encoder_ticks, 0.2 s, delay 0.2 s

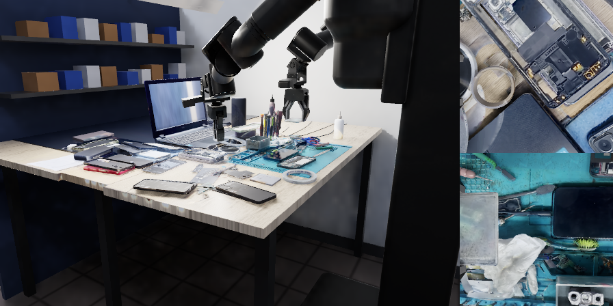R joints -62 -65 99 -138 -16 73 38, 269 -247 121, -1 0 -100, 100 -1 -1, 63. L joints -52 9 -75 -60 148 -8 74, 480 -4 68, -1 -9 -100, 76 -65 5, 33. Camera -266 1089 352, 52 -82 -26, -84 -54 0
1337,1306,3179,474,1871,2879,2480,63,1460,2145,1194,1366,3736,1957,2887,33

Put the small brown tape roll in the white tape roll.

1337,1306,3179,474,1871,2879,2480,59,1466,2165,1200,1349,3809,1837,2863,29
